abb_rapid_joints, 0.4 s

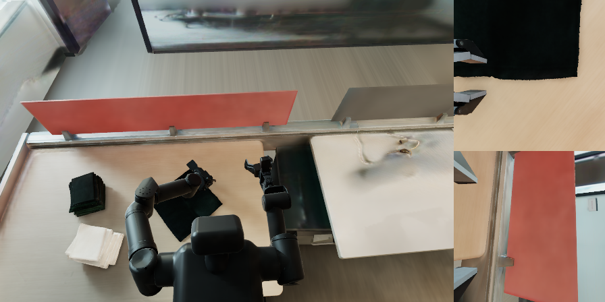R joints -3 -8 0 -117 -9 41 4, 565 -214 229, 95 15 -28, 15 -99 -2, 107. L joints 110 158 75 -76 159 -13 57, 500 66 33, 19 -2 -98, 60 -79 13, 41. Camera -108 -27 1402, 52 -2 -85, -5 -100 0
T_ROB_R: MoveAbsJ [-3.0,-7.7,0.4,-116.7,-8.9,41.2,4.3], vmax, fine, tool0;
T_ROB_R: g_MoveTo 106.6;
T_ROB_L: MoveAbsJ [109.6,157.6,75.4,-76.3,158.6,-12.6,57.0], vmax, fine, tool0;
T_ROB_L: g_MoveTo 41.5;

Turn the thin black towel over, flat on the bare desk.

T_ROB_L: MoveAbsJ [105.2,152.5,77.1,-85.9,159.4,-14.7,62.2], vmax, fine, tool0;
T_ROB_L: g_MoveTo 42.5;
